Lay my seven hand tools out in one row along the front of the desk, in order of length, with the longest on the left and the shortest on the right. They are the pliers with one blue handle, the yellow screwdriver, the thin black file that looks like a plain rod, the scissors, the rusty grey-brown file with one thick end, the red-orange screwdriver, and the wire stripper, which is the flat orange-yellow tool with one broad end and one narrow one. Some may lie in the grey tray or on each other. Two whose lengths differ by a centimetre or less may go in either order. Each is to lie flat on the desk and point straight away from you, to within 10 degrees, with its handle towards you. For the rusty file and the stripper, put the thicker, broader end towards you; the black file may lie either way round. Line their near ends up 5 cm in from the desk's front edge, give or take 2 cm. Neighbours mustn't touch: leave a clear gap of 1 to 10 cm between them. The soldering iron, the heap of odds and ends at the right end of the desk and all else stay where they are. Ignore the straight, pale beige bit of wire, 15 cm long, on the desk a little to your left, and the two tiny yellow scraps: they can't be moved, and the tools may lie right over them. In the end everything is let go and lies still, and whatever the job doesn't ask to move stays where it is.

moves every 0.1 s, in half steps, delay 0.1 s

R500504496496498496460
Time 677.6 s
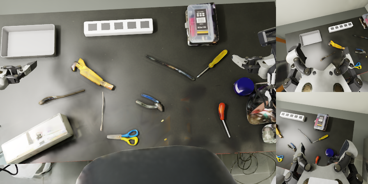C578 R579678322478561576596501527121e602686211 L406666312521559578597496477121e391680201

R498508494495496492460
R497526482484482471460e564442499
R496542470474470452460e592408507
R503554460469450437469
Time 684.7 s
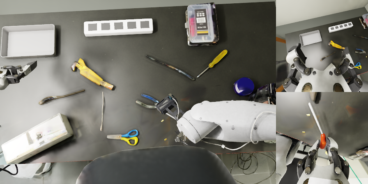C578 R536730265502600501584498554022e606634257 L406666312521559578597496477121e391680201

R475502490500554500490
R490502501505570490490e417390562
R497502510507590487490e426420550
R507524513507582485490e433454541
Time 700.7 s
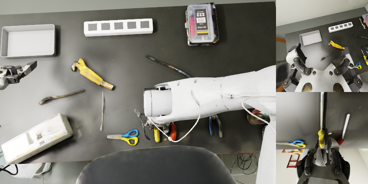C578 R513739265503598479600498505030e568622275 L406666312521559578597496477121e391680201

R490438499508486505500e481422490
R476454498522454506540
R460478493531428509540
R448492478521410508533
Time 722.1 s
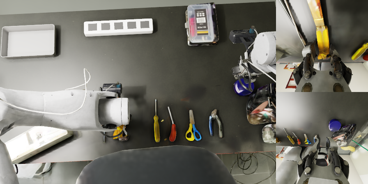C578 R580703305502600500600498508020e602592247 L476737274503600499600497502049e413627266

L492500505
hold
hold
hold
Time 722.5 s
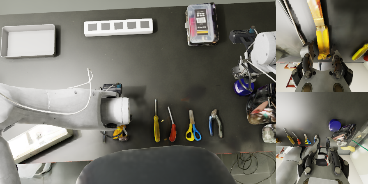C578 R580703305502600500600498508020e602592247 L475737274501600498600499501055e416624267

hold
L500490500
L500482500
L490446503496506498500
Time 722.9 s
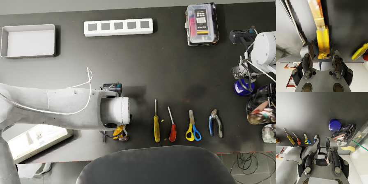C578 R580703305502600500600498508020e602592247 L475735274501600499600499501055e415619266

L482414505492512497500e497396486
L444398528488532495484e487364467
L405394538485550493484
L371420554492558495490
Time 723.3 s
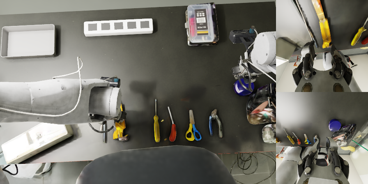C578 R580703305502600500600498508020e602592247 L466717276506599486597491478042e411603261

L363450557500562494500
L364480549502564494500e433490456
L364494549504562494500e431512462
L370500546503562492500
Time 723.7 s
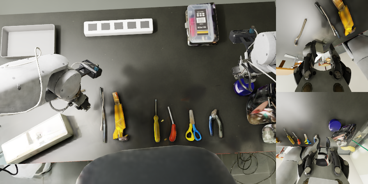C578 R580703305502600500600498508020e602592247 L443710286504599485577487437040e401594252

L368502546502562494500
L376500546504558494500
L382502543503556492500e450542474
L417502529500538494500e459540481
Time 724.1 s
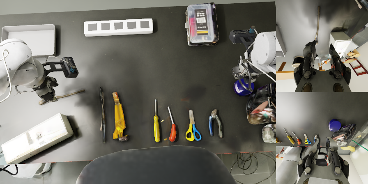C578 R580703305502600500600498508020e602592247 L415710295502599484531484406040e391599247

L454504518502518496500
L485522509502508498500
L496544504
L502570498
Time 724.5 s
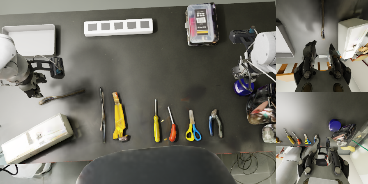C578 R580703305502600500600498508020e602592247 L409713298503599486524485404040e387605246

L502586498
L500566496
L500540496
L502516502
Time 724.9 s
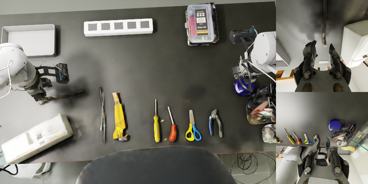C578 R580703305502600500600498508020e602592247 L409727297503599485524485404040e389612250

L502504502
L502500504
hold
hold
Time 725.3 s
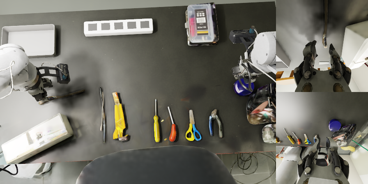C578 R580703305502600500600498508020e602592247 L409728298503599485524485404040e389613250

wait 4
L503500486500496500500
L506500470500490500500
L502522474498492500500
L499546490
L498544496
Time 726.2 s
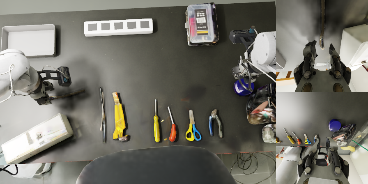C578 R580703305502600500600498508020e602592247 L410731294504599486528485405040e388614249

L500528496
L500514500
L500510500
L500504500500500500460
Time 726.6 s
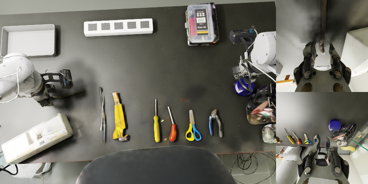C578 R580703305502600500600498508020e602592247 L410736294504599485528485405040e389617251

L498502498500500500460
L498500500500500500475
L500500500500500500485
L500490498500500500485
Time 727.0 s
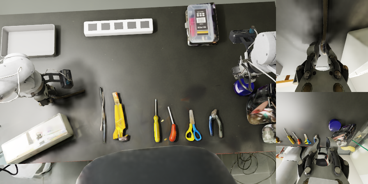C578 R580703305502600500600498508020e602592247 L410737294503599485528485405017e389617251

L500478498500500500485
L498460500
L496446500
L498462500
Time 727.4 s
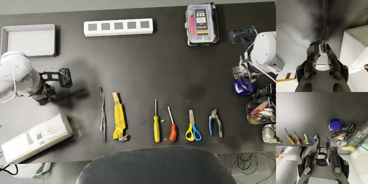C578 R580703305502600500600498508020e602592247 L410731294503599485528485405017e388614250

L498484500
L496496496
L496498498
hold
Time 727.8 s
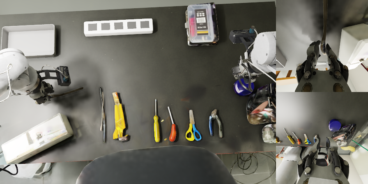C578 R580703305502600500600498508020e602592247 L410727294503599486528485405017e387611248

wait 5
L500490500
L500480500
L502446500
L502418500
L502420506
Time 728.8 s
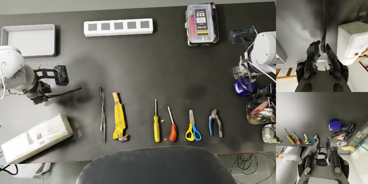C578 R580703305502600500600498508020e602592247 L410717293503599484528484405017e386607245

L500434504
L510464497502496500490
L524488496502490500490e495498492
L560500481502476502490e498500498
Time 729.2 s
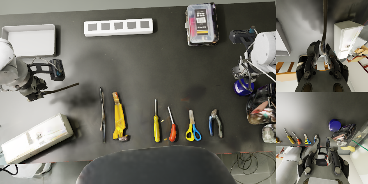C578 R580703305502600500600498508020e602592247 L411709293503599486532485406017e385601242

L593500471504464500490
L614498461502462500490
L617498461504458502490
L622498460504458502490e518508524
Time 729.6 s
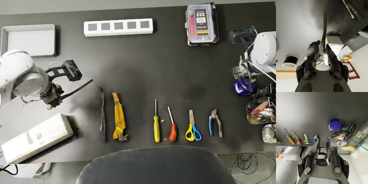C578 R580703305502600500600498508020e602592247 L432709287505599491561489422017e387601244

L622498458504460502490e522518530
L626500456502458500490
L626500456502458500490
L624500456502460502490
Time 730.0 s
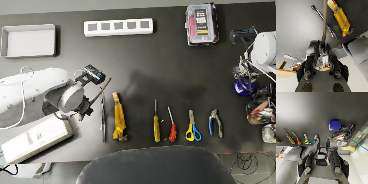C578 R580703305502600500600498508020e602592247 L455709279505600495585493448017e394605252

L624500456502460504490
L626512456502458504490e563578559
L628524456500458502490e606534559
L622560454498460500490
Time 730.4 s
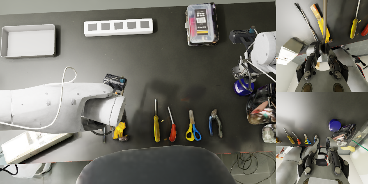C578 R580703305502600500600498508020e602592247 L476710272503600498597497474017e406612261

L609592467504456506490e655534549
L580616472501466508490e631562537
L554624474499478508490e605576522
L519580484500492506490
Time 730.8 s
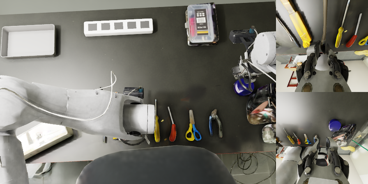C578 R580703305502600500600498508020e602592247 L496730266502600498600498500017e429619269

L502538496
L500516500e528482500
L500510500e534468501
L498504504502502502514
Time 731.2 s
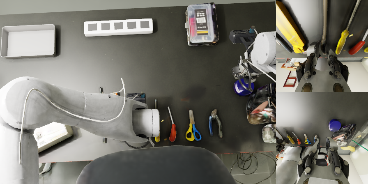C578 R580703305502600500600498508020e602592247 L496735265501600498600499501017e436622270

L498502502500502500513
L500500500500502500510e518480497
Le518480497
hold
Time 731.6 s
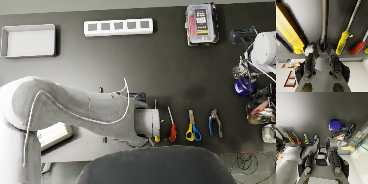C578 R580703305502600500600498508020e602592247 L496735265501600499600499500028e439619270

hold
hold
hold
hold
hold
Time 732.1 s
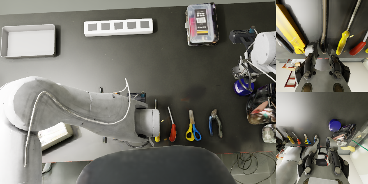C578 R580703305502600500600498508020e602592247 L496735265501600499600499500028e440619270

hold
L500492500
L500484500
L490448505e499436490
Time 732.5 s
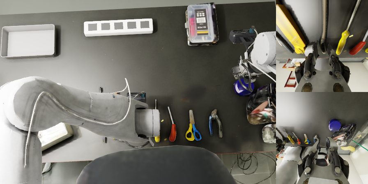C578 R580703305502600500600498508020e602592247 L496734265501600499600499500028e439614269

L479416510e489404483
L443394536
L418386546
L401390558502498500540
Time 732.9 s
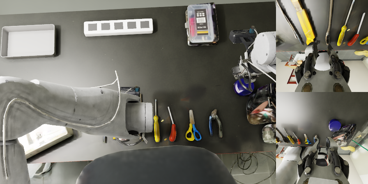C578 R580703305502600500600498508020e602592247 L486714270501600498600499499028e431598263

L393400558502498500540e421402431
L389436559504498500540e437428439
L387466559504498500529
L387488553500496500517
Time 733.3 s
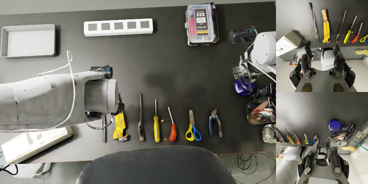C578 R580703305502600500600498508020e602592247 L464701281502600498600498499084e416584253

L389496555500496502507
L389498555
L389498555e443516479
L396500550e445520482
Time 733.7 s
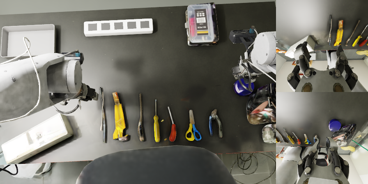C578 R580703305502600500600498508020e602592247 L444700291501600498600499499090e408583249

L408502543
L437502529
L465502517
L488502503
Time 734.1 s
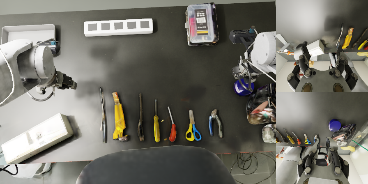C578 R580703305502600500600498508020e602592247 L429700298501600499600499500090e401586246

L494502500
hold
hold
hold
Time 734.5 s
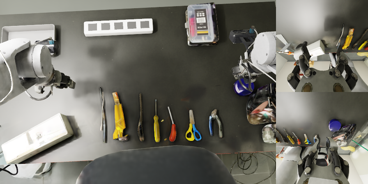C578 R580703305502600500600498508020e602592247 L428700299501600498600499501090e400586246

hold
hold
hold
hold
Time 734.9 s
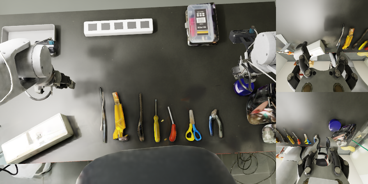C578 R580703305502600500600498508020e602592247 L428700299501600498600499501090e400586246

hold
hold
hold
hold
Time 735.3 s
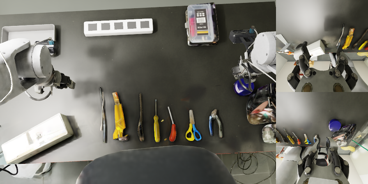C578 R580703305502600500600498508020e602592247 L428700299501600498600499501090e400586246

hold
hold
hold
hold
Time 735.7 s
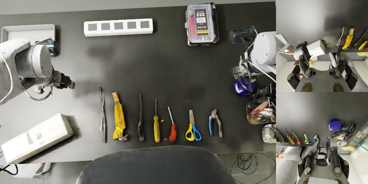C578 R580703305502600500600498508020e602592247 L428700299501600498600499501090e400586246

done
